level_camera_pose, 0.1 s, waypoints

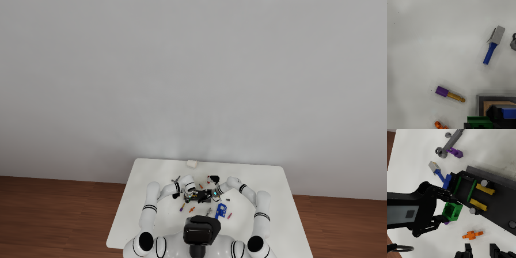R 55 1229 358, -63 77 -14, 72 64 27, 30. L -43 1245 383, 1 100 -1, 11 1 99, 35. Camera 1338, 0 75 66, 100 0 0
R514807339437577486572564527030 L489811346501600499511501599035

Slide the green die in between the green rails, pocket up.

L489812346501600500511500599000
